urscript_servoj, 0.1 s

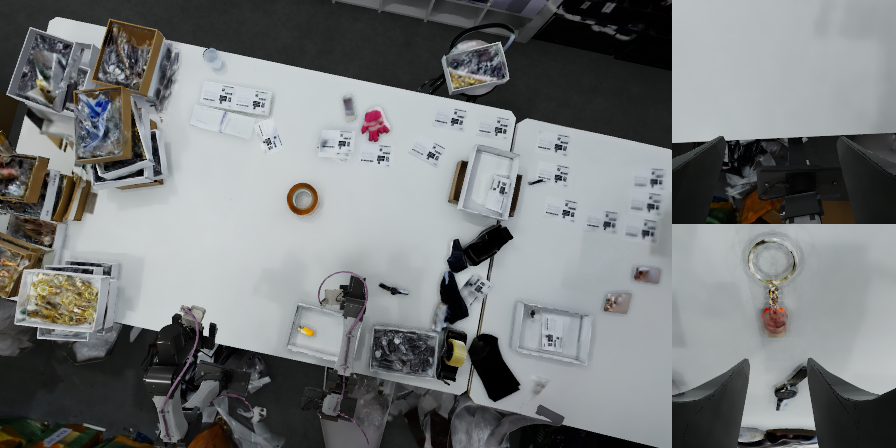R joints 2 135 121 -74 0 -101, 475 -246 58, 3 0 -100, 97 23 3, 45. L joints 11 86 111 -87 6 10, 280 272 307, 48 -2 -88, -2 -100 1, 87. Camera 658 -103 1503, 5 2 -100, 23 -97 0
servoj([0.0380, 2.3624, 2.1151, -1.2946, 0.0032, -1.7637]) # right
rq_move(123) # right
servoj([0.1913, 1.5008, 1.9413, -1.5177, 0.1117, 0.1807]) # left
rq_move(0) # left

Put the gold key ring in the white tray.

servoj([0.0364, 2.3694, 2.0298, -1.2298, 0.0005, -1.7649]) # right
rq_move(120) # right
